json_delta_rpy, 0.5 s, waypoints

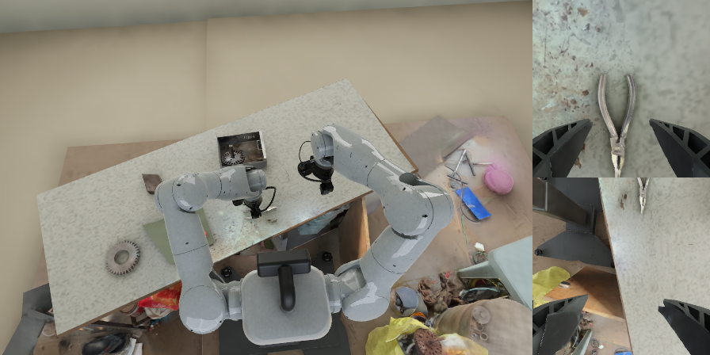R 387 -175 280, 0 -1 -100, 99 15 0, 78. L 398 68 43, 1 0 -100, 99 17 1, 60. Camera -97 45 1282, 46 -3 -89, -8 -100 -1

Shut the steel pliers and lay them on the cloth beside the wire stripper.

{"right": {"position": {"x": 0.0, "y": -0.1, "z": 0.0}, "grip": 1.00}, "left": {"position": {"x": -3.6, "y": 0.8, "z": -18.9}, "rotation": {"roll": 0.2, "pitch": 0.5, "yaw": 0.1}, "grip": 0.77}}
